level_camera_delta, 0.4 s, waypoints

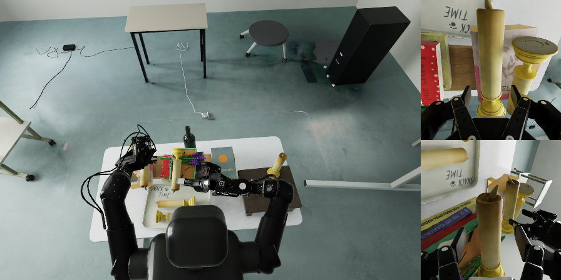R -141 1102 438, -75 59 28, -64 -76 -11, 67. L -356 1142 563, -20 95 22, -98 -17 -14, 69. Camera 1383, 0 85 53, 100 0 0

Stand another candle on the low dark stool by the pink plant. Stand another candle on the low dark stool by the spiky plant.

R471523503498500502501 L491537502499500501499
